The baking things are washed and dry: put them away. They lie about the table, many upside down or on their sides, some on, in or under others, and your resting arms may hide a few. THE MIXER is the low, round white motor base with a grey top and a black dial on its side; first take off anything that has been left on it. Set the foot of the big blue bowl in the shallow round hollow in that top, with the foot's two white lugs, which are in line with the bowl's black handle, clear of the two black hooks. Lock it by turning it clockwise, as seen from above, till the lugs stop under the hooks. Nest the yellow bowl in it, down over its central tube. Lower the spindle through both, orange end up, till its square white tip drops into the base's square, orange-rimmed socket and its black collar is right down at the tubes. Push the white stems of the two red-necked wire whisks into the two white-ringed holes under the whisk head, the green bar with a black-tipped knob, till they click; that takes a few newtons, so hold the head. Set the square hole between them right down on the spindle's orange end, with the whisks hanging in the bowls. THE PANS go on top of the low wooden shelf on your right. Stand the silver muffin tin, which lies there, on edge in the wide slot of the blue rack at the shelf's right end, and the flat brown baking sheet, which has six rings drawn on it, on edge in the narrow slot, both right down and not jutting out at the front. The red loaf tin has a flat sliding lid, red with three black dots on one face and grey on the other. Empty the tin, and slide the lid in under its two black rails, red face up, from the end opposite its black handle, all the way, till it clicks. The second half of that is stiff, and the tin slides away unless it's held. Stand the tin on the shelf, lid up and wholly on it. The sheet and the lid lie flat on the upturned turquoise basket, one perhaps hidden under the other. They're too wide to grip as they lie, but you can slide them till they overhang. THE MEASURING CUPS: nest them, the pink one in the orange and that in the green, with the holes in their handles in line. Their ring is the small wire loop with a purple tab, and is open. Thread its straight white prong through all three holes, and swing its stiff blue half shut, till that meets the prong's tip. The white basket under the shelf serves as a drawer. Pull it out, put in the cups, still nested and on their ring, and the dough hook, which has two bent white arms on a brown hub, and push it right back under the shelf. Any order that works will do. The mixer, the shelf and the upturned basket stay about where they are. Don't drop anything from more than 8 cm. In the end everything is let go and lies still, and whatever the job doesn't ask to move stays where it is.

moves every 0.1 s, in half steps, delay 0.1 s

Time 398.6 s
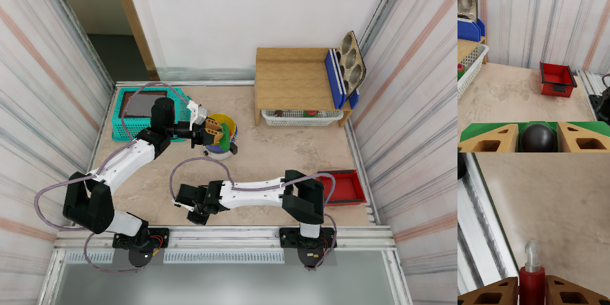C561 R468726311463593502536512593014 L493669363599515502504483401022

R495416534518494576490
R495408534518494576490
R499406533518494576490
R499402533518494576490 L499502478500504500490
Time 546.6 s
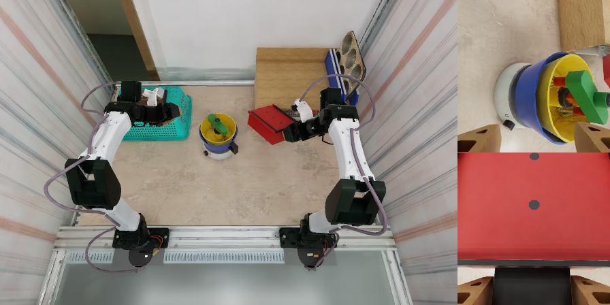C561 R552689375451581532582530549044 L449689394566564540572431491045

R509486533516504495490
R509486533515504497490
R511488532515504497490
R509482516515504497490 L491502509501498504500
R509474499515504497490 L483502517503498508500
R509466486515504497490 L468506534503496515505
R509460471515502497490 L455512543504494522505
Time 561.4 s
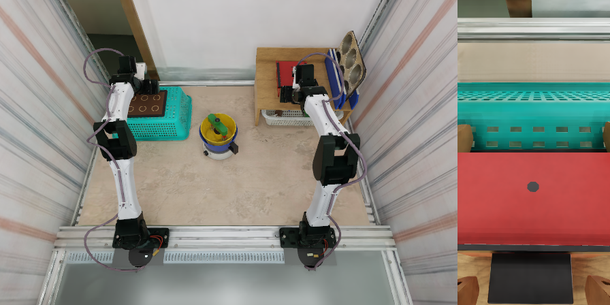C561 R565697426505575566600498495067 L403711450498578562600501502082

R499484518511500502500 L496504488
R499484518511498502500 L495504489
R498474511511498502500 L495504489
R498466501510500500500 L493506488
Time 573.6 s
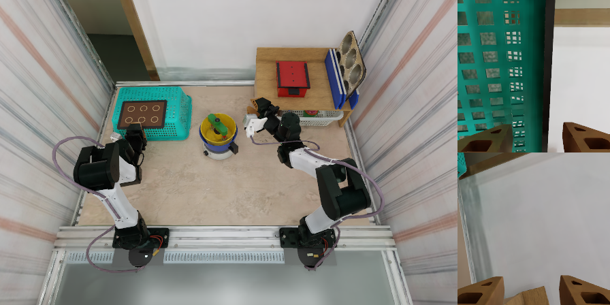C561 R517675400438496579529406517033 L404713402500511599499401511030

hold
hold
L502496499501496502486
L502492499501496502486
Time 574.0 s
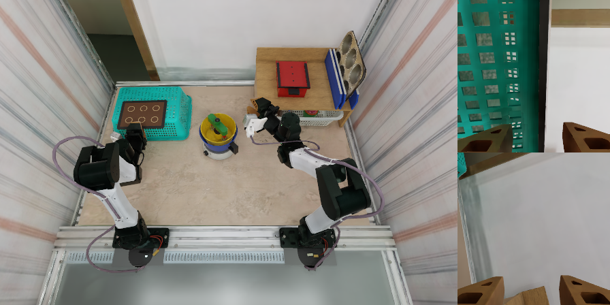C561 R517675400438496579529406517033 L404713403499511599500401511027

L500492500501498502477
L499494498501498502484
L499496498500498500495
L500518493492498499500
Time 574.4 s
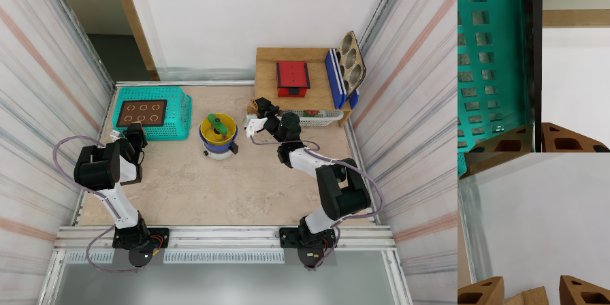C561 R517675400438496579529406517033 L404710403499507600500400507003

L500516493492498499500
L500516493492498499500
L500516493492498499498
L500516493492498499498
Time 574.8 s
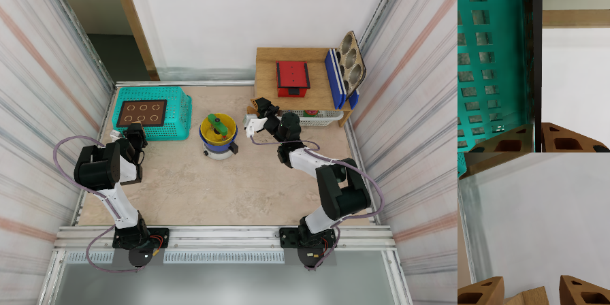C561 R517675400438496579529406517033 L405710403498507600500400507003

L500516493492500499498
L498516494493500500498
L498516494494500499498
L498518494494500499498
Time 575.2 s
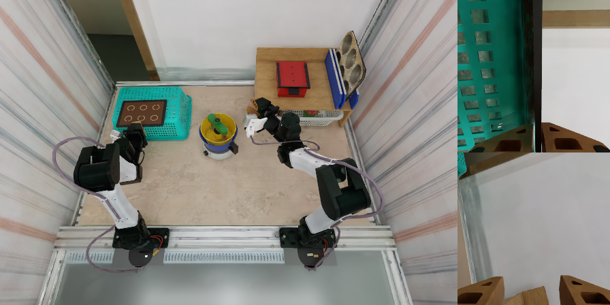C561 R517675400438496579529406517033 L405709403498508600500400508003

L501516494
L501516494
L502516496
L500516497
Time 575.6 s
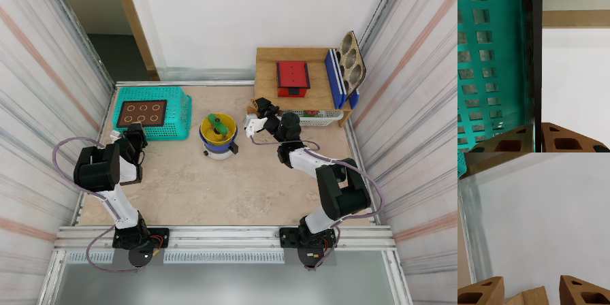C561 R517675400438496579529406517033 L405709403498508600500400508003

L502512499
L502512499
L502512499
L502512499
L502512499
L502512499
L500512500
L500512500
L502512499
L502512499
L500510500
L500510500
L502510499
L502510499
L502510499
L500498500
L502486499
L503468500
L504452502
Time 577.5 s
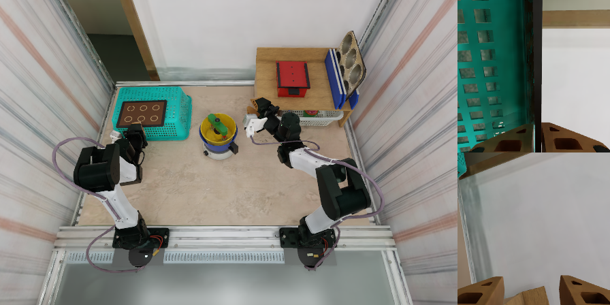C561 R517675400439496579529406517033 L405709403498508600500400508003

L509422506
L511392512
L519366519507500500498
L524344522513500501498
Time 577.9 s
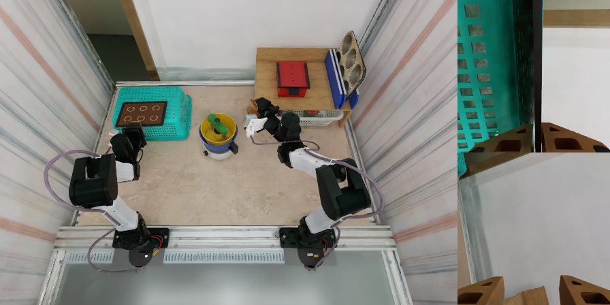C561 R517675400439496579529406517033 L406706402498518598500402518003

L519354523521500502498
L528336529527504503498
L519342526535502504498
L515348524540502503498
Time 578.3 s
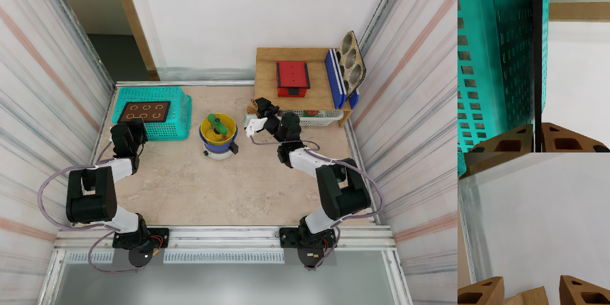C561 R517675400439496579529406517033 L409703403500529596500404529003

L507352520544500503498
L503354520547500503498
L503354520547500503498
L501354519547500503498
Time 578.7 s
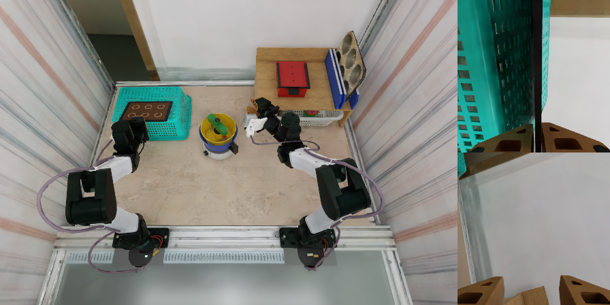C561 R517675400439496579529406517033 L410702403501531595500405531003

L501356519547500503498
L519336526545504504498
L544348533538510504498
L565374534528516507498
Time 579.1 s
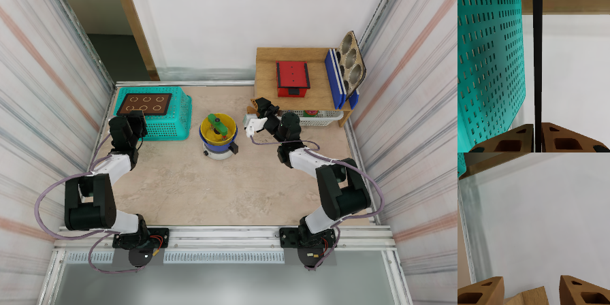C561 R517675400439496579529406517033 L413690405502523597501403523003

L560418528516516508498
L560448528507518510498
L562458531505520511498
L564462533507520512498
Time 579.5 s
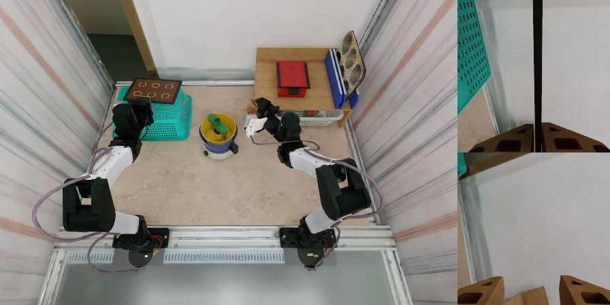C561 R517675400439496579529406517033 L424678409512520597504402519003

L572468537505524514498
L577478540502526513498
L571480540504526512498
L578476539504528512498
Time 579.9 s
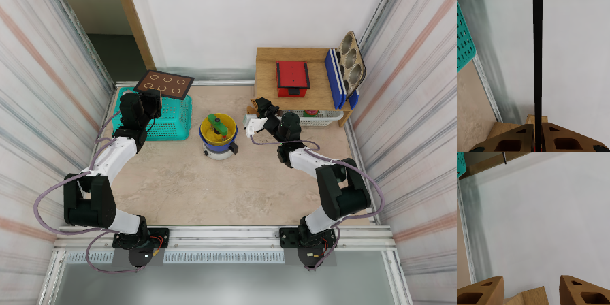C561 R517675400439496579529406517033 L434674413521523595511403521003

L581476540504528512498
L577476538505528511498
L580476538505530511498
L583480539504530512498
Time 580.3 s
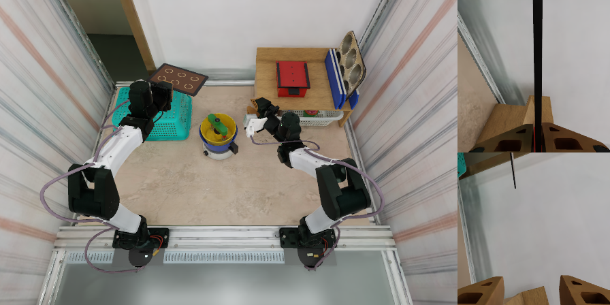C561 R517675400439496579529406517033 L446670417531527591517404523003

L578480539505528511498
L584484537505528511498
L588492535504526509498
L579496534506524508498
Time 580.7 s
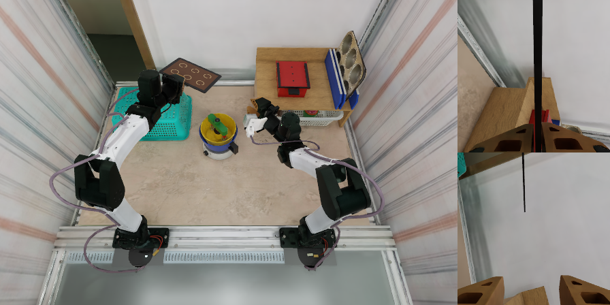C561 R517675400439496579529406517033 L458667421540531586524406523003

L578502529506520505498
L573508526508516504498
L571510525510510503498
L563510526511506502498
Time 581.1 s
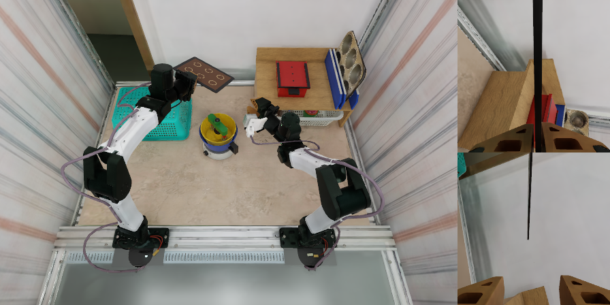C561 R517675400439496579529406517033 L470668422547535581529407524003

L552506527513502501498
L528500529514498499498
L521496532514496499498
L518494531516496498498
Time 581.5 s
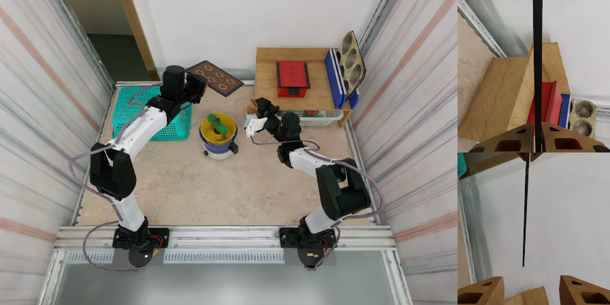C561 R517675400439496579529406517033 L478671421550537578531408524003

L522494531515498497498
L524496529515498497498
L522494531515498497498
L522492533516498495498
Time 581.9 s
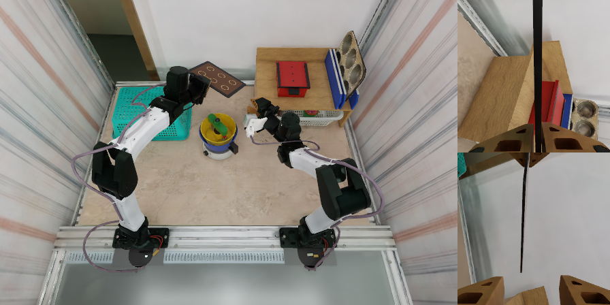C561 R517675400439496579529406517033 L480672421549538578532408524003

L524490532516498495498
L521488532516496495498
L515486531515496494498
L511484532517496493498
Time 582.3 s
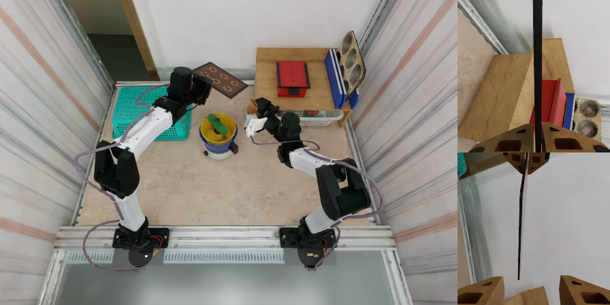C561 R517675400439496579529406517033 L482673421549539578533409524003

L506484532517496493498
L506486532517498493498
L506486532517498493498
L507482530517498493498
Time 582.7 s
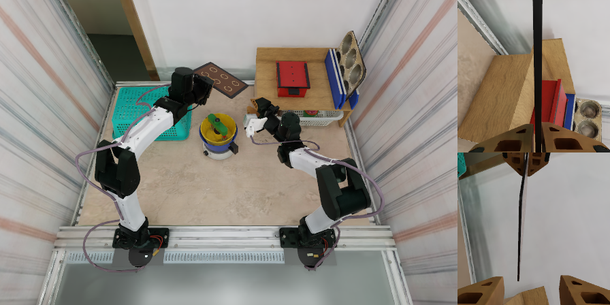C561 R517675400439496579529406517033 L483675422549539578533409525003

L505472524517498493498
L502460516517498493498
L501458512517500493498
L501464509512500493498
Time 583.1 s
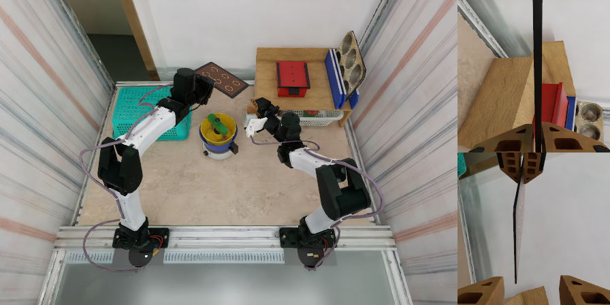C561 R517675400439496579529406517033 L484675424548536580532408523003

L501476504509500496498
L503486500
L502494499
hold
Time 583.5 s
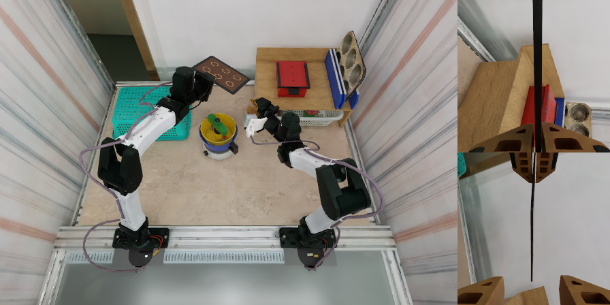C561 R517675400439496579529406517033 L484671426549531581530406518003

hold
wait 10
R491500511
R482498523
R473500534
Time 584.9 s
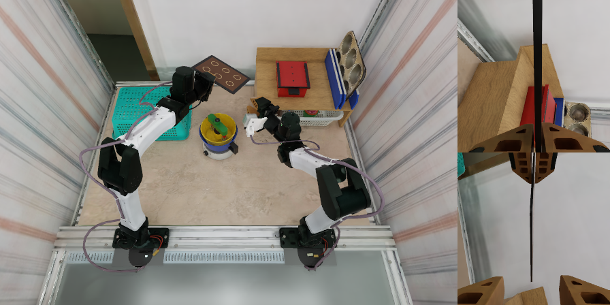C561 R517673401439494579529406515033 L484671426549531581530406517003

R467514539
R467524539492500499500
R470524540490502500500
R470524540490502500500
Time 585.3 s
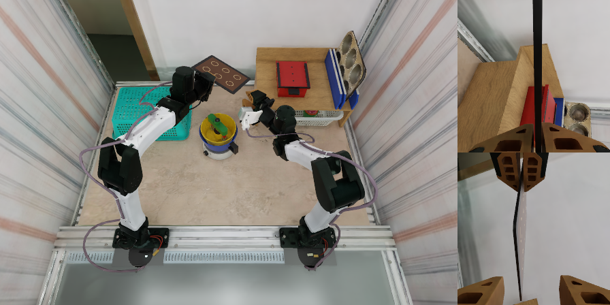C561 R512671407438492578530406514033 L484671426549531581530406517003

R470528540490502500500
R474532536487502499500
R478536531487502499500
R480534527487502499500
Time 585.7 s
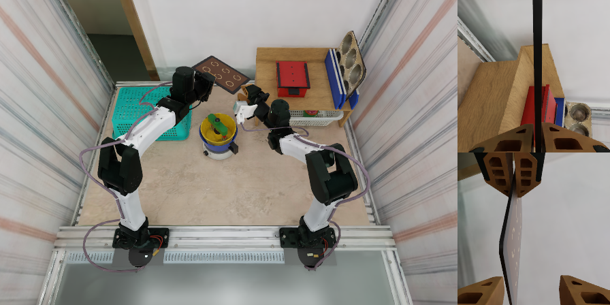C561 R508670411438491578530406513033 L484671426549531581530406518003

R479534525489502498500
R479536525489502498500
R481534524489502498500
R481532521489502498500 L505500496
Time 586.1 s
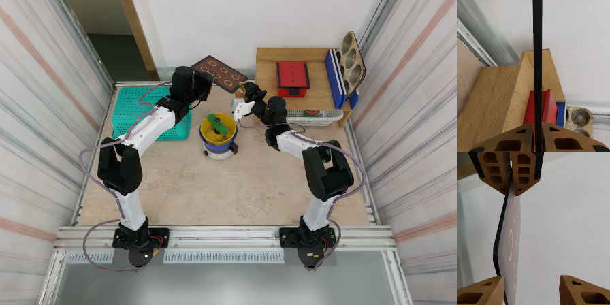C561 R506670414438491578531406513033 L482671426547531583530406519003

R480532520489500498500 L510500493
R479532518489500498500 L512500493499506498498
R476538518488498497500 L511498492499506498498
R478544514486498498500 L512498493499506498498
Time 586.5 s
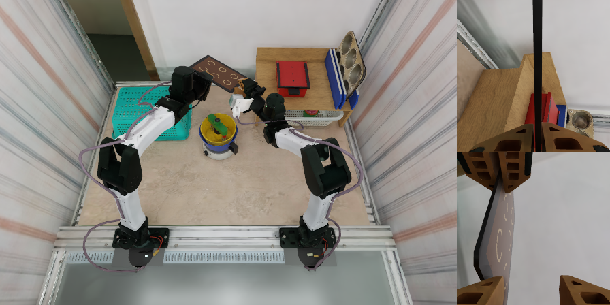C561 R505668417439489579532406512033 L482672427546532583530407519003

R479548508485498496500 L512496493500506497498
R481552504485498496500 L512496493500506497498
R481552504485498496500 L512494493500506497498
R481552504485498496500 L512494493500506497498
R480552503485498496500 L511494495502506499498
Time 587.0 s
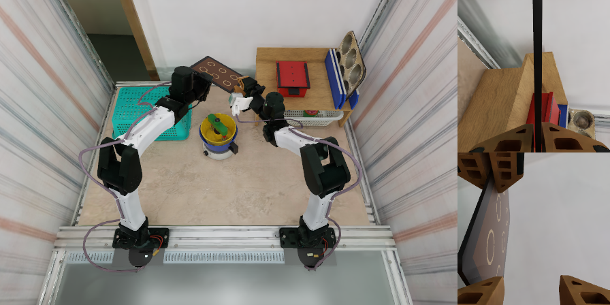C561 R505668418439489579532406511033 L481672427546533583531407520003

R481550504485496496500 L511494495502506499498
R484544502486496495500 L515490494503506498498
R487542502486496495500 L516488495504506495498
R488542501486498495500 L518488494504506495498
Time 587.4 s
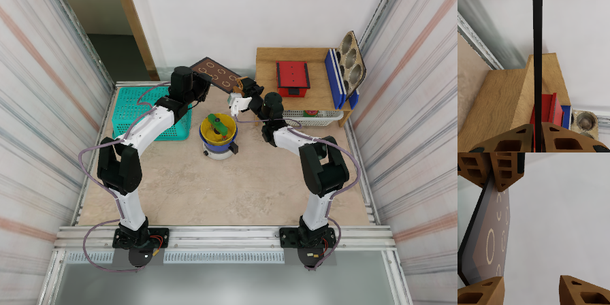C561 R505669418440490579532406512033 L481673427545534583532407521003

R488542501486498495500 L518488494504506495498
R488542501486498495500 L516488495504506495498
R488542501486496495500 L516488495504506495498
R488542501486496495500 L516488495504506495498
R488542501486496495500 L516488495505506496498
R488542501486498495500 L516488495504506495498
R495542494486498495500 L516488495504506495498
R503542483486498495500 L516488495504506495498
R503544483486496495500 L516488495505506496498
R506544478486498495500 L516488495505506496498
R511544475488498494500 L514488495504504495498
R513544471488498494500 L512488496504504495498
R510544473488496494500 L507488500
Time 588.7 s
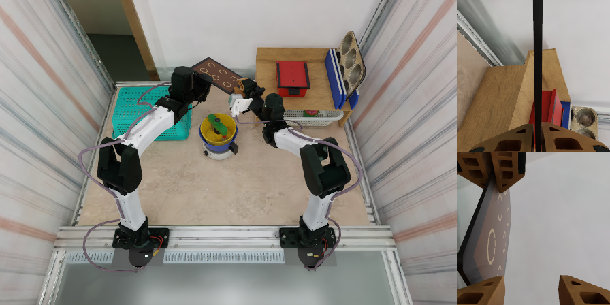C561 R506669417440490580532406512032 L482673426547534581532407520003

R508544474488496494515 L502488503
R508544474488494494515 L498488504503496498498
R509548471486494495508 L496488505503496498498
R501550474485492493500 L495488506503496498498
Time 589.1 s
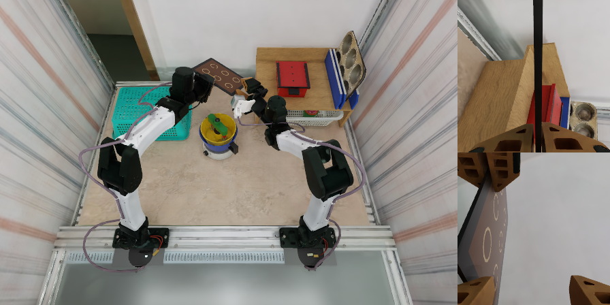C561 R508668415442489580533406511046 L484673425549534580532407520003

R498548477485492493500 L493488508504496499498
R496544481486492495500 L491490509504496499498
R496544481486492495500 L490490507504496499498
R496544481485492493500 L492492506504496499498
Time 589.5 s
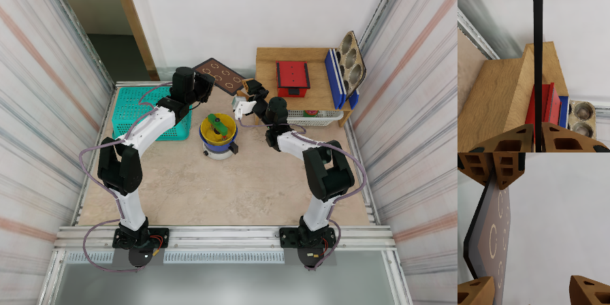C561 R509669415442489580533406511046 L484672425550533580531407519003

R495544479485492493500 L492494506
R493546480485492493500 L492496506
R493546480485492493500 L492498503
R494536485488492494500 L491504501
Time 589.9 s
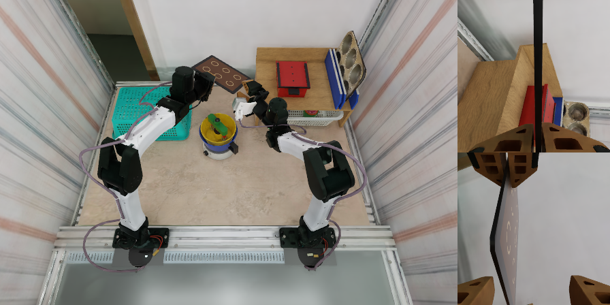C561 R508673414440493580531406515046 L485670425551529581528405516003

R502498493 L476524505491492509498
R506482498 L470528507490490510498
R506482498 L475528506490492510498
R506482498507500502500 L480526503491494509498
